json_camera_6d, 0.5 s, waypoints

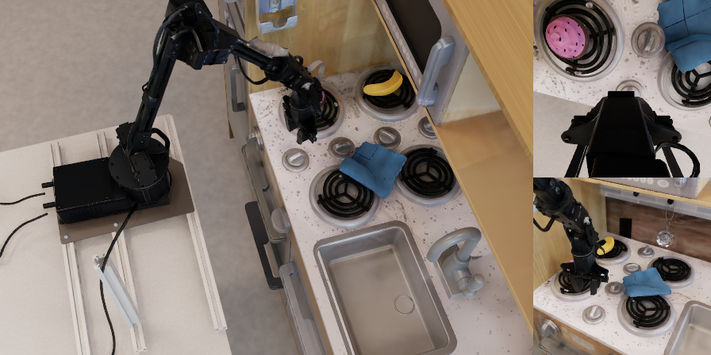R 61 -87 1280, 2 49 87, 54 73 -42, 24. Camera 1148, 0 -49 -87
{"arm": {"position": [0.061, -0.087, 1.280], "rotation": [0.843, -0.476, 0.252, 0.538, 0.731, -0.420], "gripper": 0.024}}

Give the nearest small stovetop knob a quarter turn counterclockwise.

{"arm": {"position": [0.063, -0.052, 1.301], "rotation": [0.857, -0.452, 0.248, 0.516, 0.745, -0.423], "gripper": 0.024}}
